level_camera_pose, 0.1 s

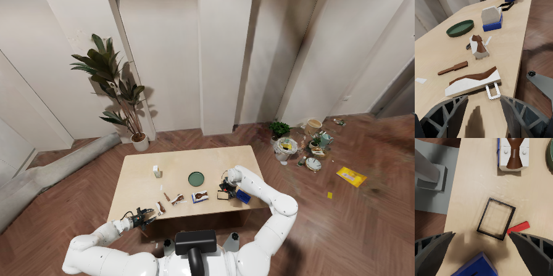R 140 1132 535, -18 98 -2, -30 -3 95, 70. L -379 1222 420, 67 53 52, 43 29 -85, 40. Camera 1257, 0 73 68, 100 0 0
R535783384482598498470497595070 L405805355567553552543529415040

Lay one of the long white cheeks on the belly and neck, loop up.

R535783384482598498470496595070 L405808352570548553552518416034
